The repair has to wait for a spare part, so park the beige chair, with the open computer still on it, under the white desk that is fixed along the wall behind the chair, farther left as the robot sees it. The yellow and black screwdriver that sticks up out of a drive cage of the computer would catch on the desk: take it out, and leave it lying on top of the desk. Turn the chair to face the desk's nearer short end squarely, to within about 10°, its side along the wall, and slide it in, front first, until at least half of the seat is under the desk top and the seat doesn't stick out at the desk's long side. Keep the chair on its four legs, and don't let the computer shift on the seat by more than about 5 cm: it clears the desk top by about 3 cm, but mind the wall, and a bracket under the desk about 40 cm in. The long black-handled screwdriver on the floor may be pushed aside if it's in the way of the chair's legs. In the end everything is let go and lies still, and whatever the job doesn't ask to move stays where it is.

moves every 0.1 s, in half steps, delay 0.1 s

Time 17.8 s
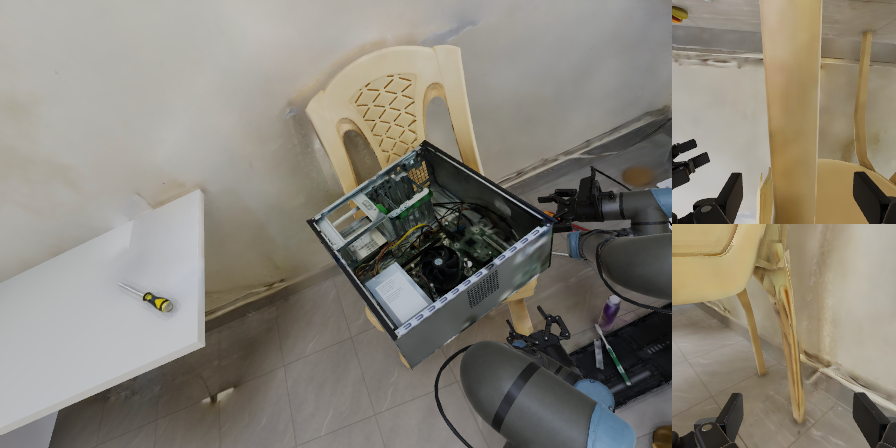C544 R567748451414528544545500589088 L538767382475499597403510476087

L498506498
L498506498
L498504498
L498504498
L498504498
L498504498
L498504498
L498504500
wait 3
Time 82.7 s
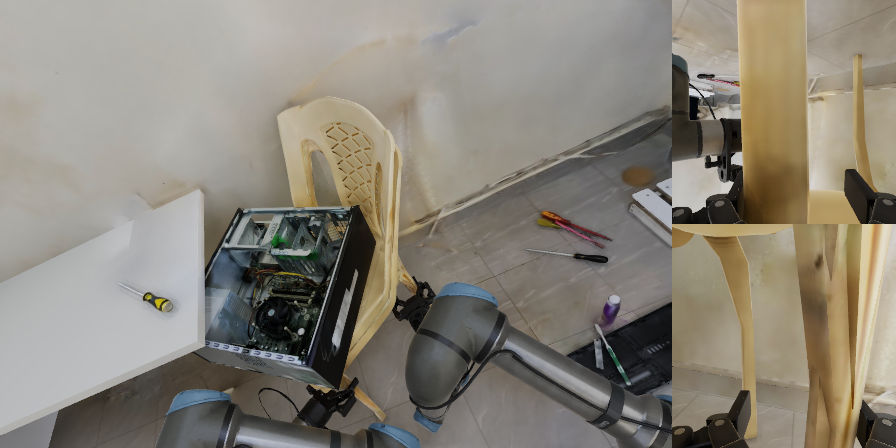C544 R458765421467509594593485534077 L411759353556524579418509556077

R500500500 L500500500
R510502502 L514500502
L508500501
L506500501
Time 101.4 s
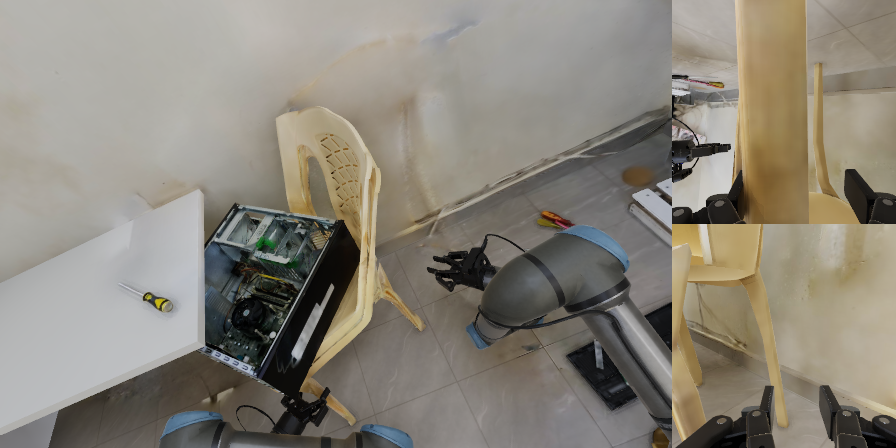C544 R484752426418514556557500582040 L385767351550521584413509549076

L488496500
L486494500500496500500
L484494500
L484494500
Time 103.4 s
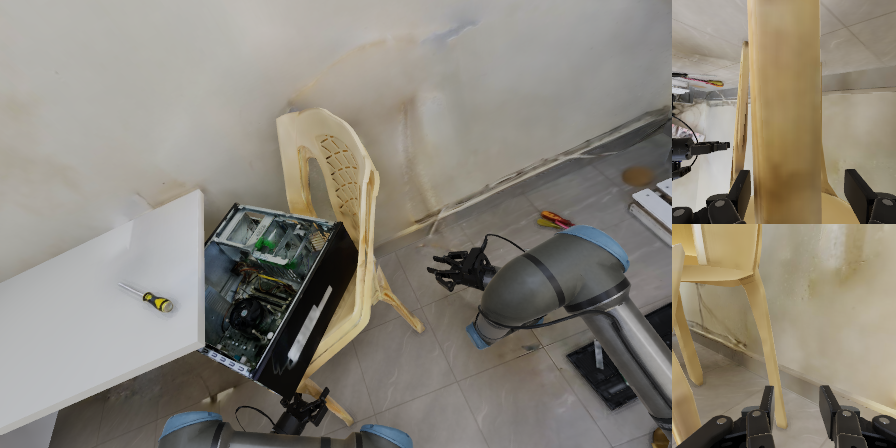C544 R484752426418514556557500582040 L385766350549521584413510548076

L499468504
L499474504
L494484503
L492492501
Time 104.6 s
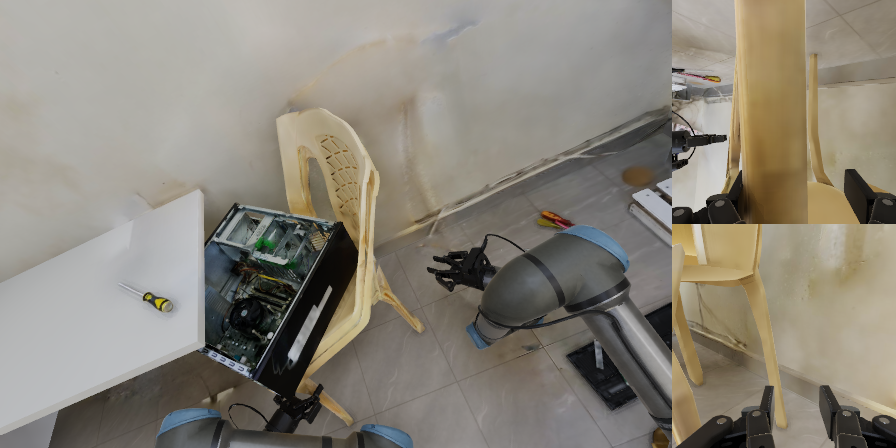C544 R484753426418514556557500582040 L382761351549520585413509548076

L488498500
L486498500
L480498501502496500500
L478498501
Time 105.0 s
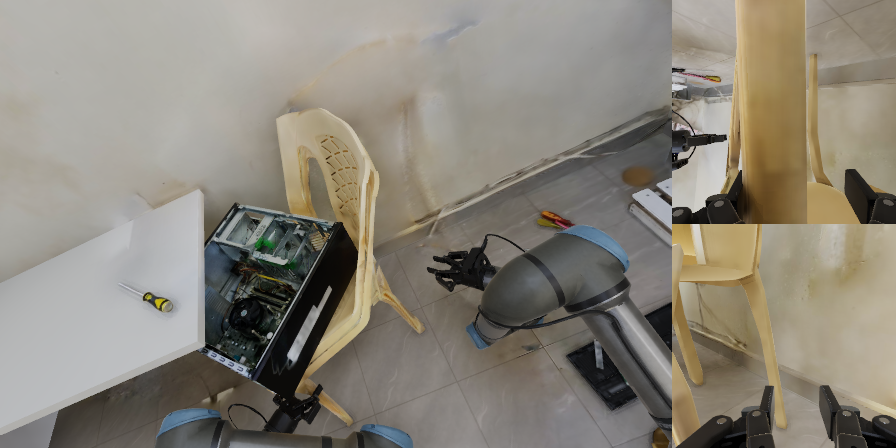C544 R484753426418514556557500582040 L382761351549520585413510548077

L476498502
L500500500500500500500
L500500500
L520500499
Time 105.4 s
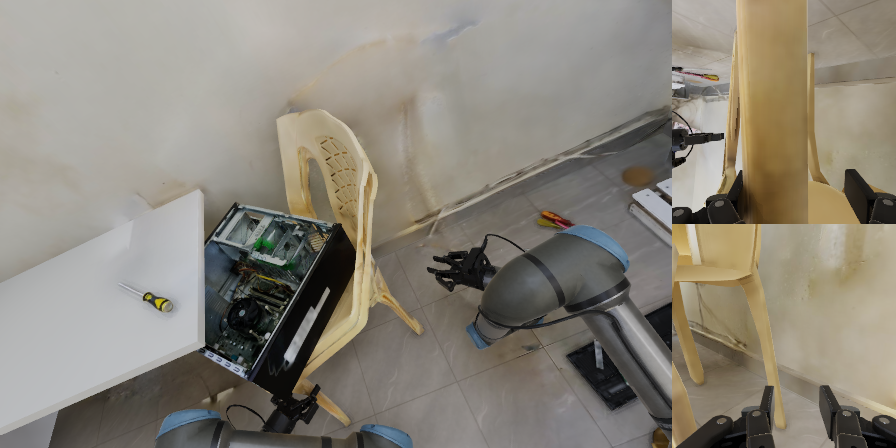C544 R484753426418514556557500582040 L380760351549520585413510548076

L510500499
L508500499
hold
hold
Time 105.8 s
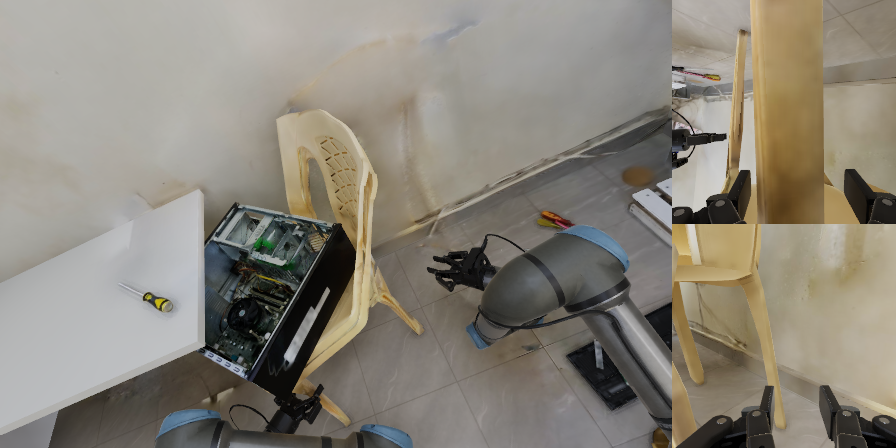C544 R484753426418514556557500582040 L383761351549520585413510548076

hold
R489500508500496500500 L500500500
R480502515502492500500 L498502498
R453508535504480499493 L498506498
R434514548506474499493 L498510498500498500500
R407516569508464501486 L498512498500496500500
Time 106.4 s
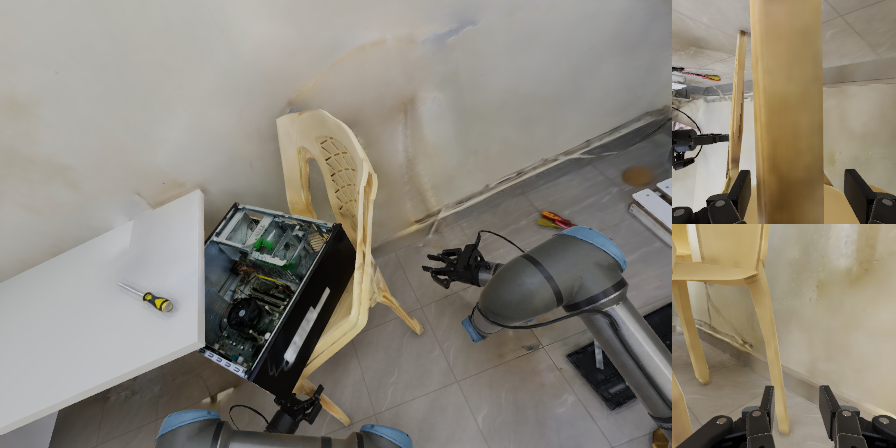C544 R479753430414514550550499587037 L382761351549520585413510548076

R394520577510458500492 L496512499
R380520579510456500486 L497512496502496500500
R380522573508458499493 L497512496
R373520558506468499491 L497512496502496502500
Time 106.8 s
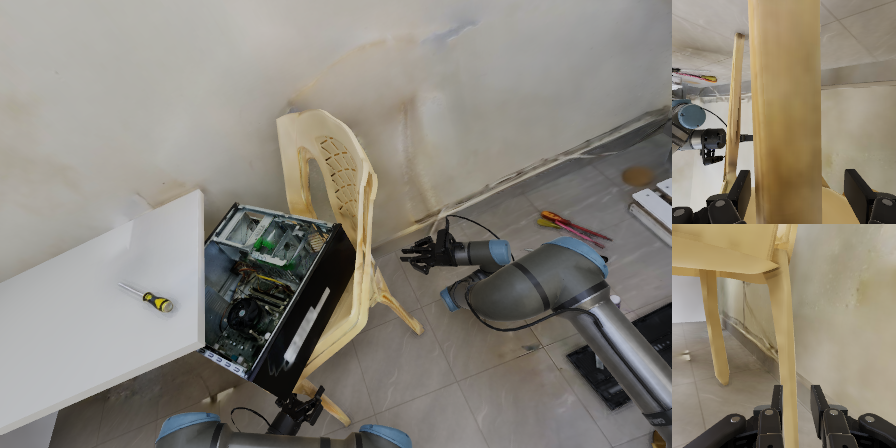C544 R459756444404511527526494596023 L382763350547520586412509546076

R369520546504476501500 L498512498
R379516526502486502500 L496512499500496500500
R394514518500492500500 L498512498
R428510507 L496510499500496500500
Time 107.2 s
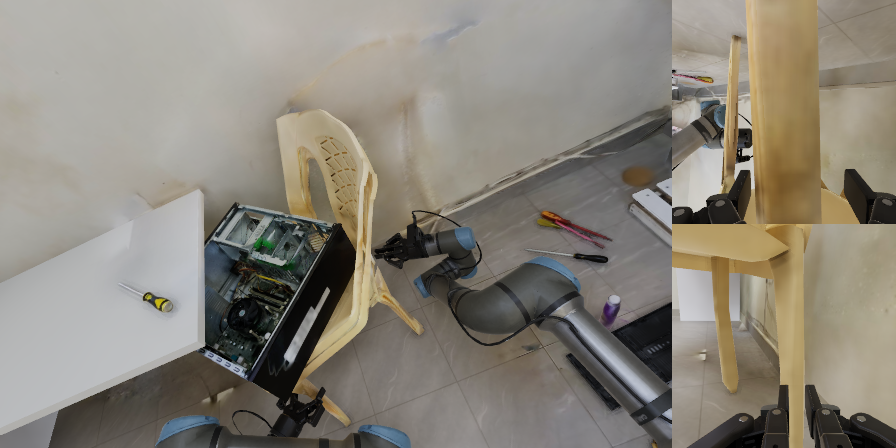C544 R436759452401510513512491599017 L382765350545519587411509544076

R450508506 L498506498
R480504503
R490504501
hold
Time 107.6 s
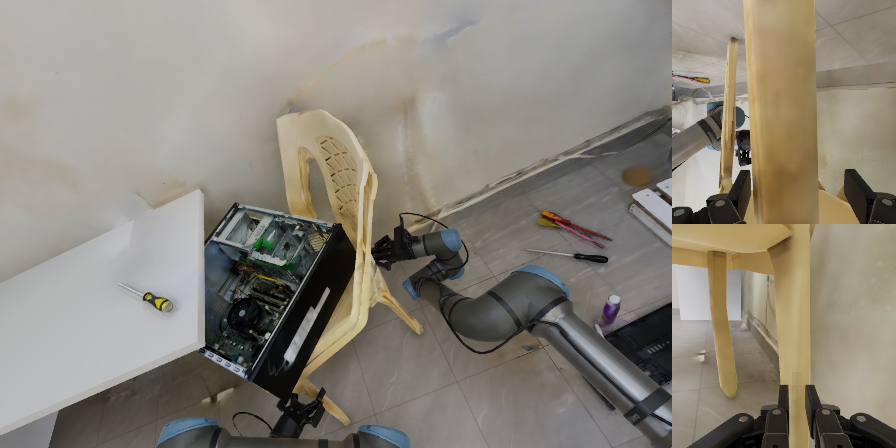C544 R428760453401511513512491599017 L381766350544519588410508543076

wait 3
R494500501 L500502502
R486502504500498500500
R479502505 L501502504
R477504506 L501502504
R476504504 L501504504
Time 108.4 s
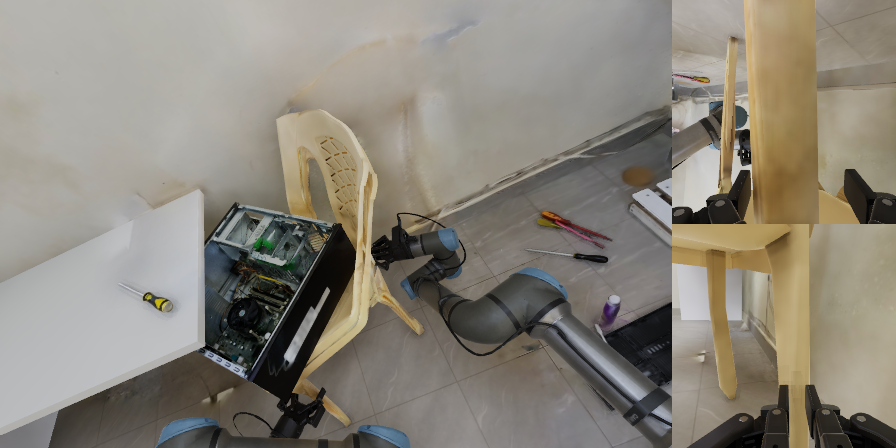C544 R426761453401511512511491599017 L381767350544519588410509543076

R479504505502500500500 L500504502
R486502502 L498502502
R492500499 L494498501
R495500497 L490498501
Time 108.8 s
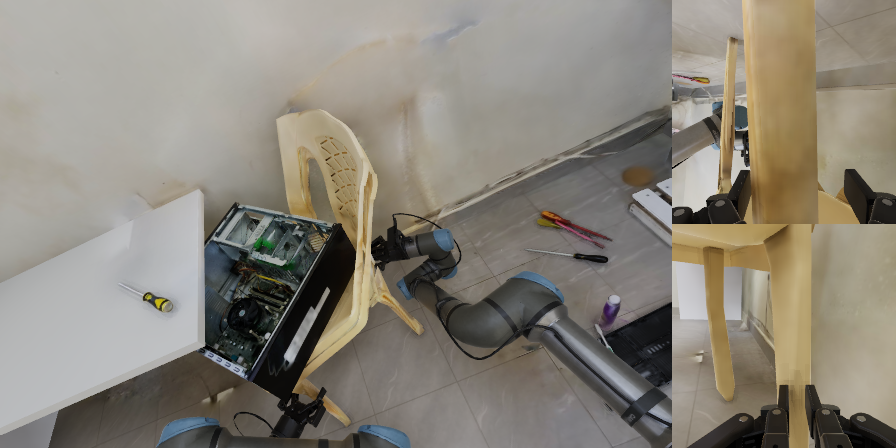C544 R422761454401511512511491599017 L381767350544519588410509543076

R493498497 L488498500
R494496499 L488498500
R494494499 L490496500500498500500
R494494499 L488496500
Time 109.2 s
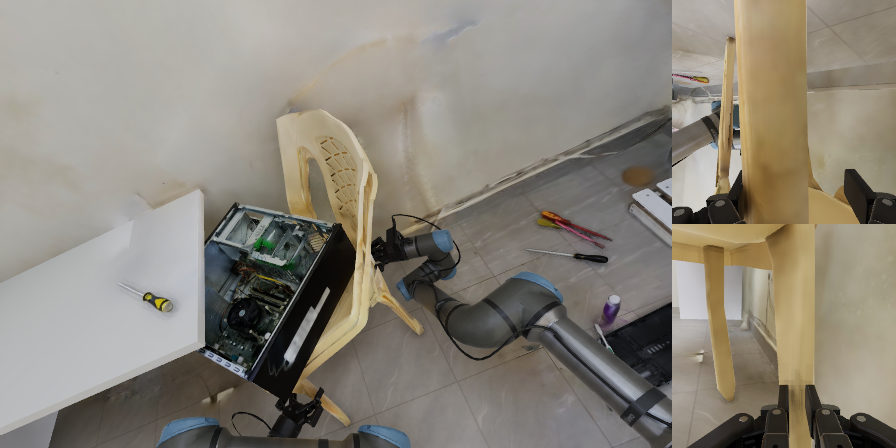C544 R421762454401511512511491599017 L380767350544519588410509543076

R493496497 L486496500
R493496497 L484496500
R494494499 L482496501500496502500
R494490499 L480494501
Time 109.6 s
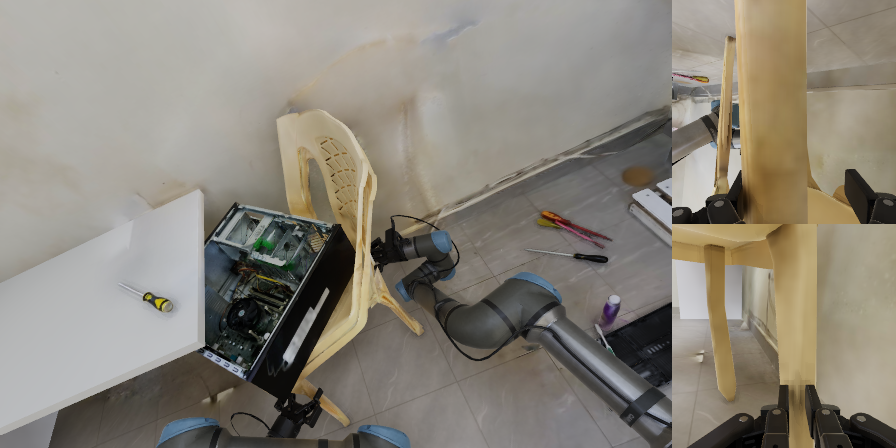C544 R420762453401511512511491599017 L379767350544519588410509543077

R492490499 L478494501
R491494497 L476494502502496500500
R490492498 L474494502
R490492498 L472492502500494500500
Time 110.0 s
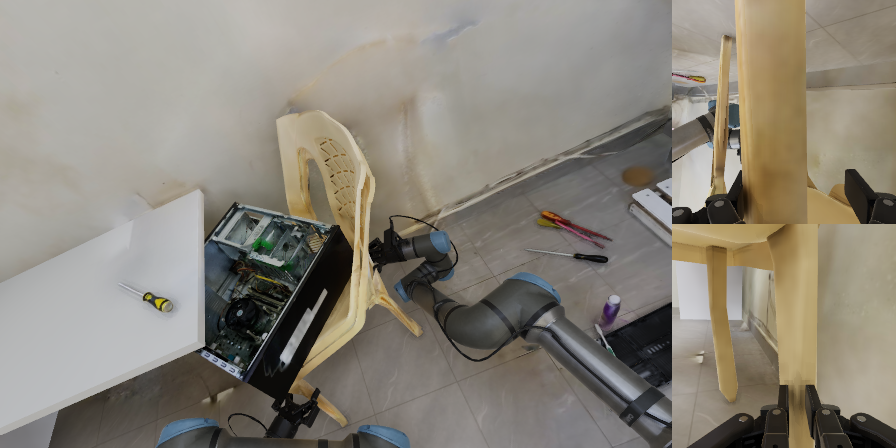C544 R419762453401511512511491599017 L376766350543519588410509542077

R490492498 L472494500500494502500
R487490496500502502500 L472492500500494502500
R485490496 L470492501502494502500
R500500500500500500500 L500500500500500500500
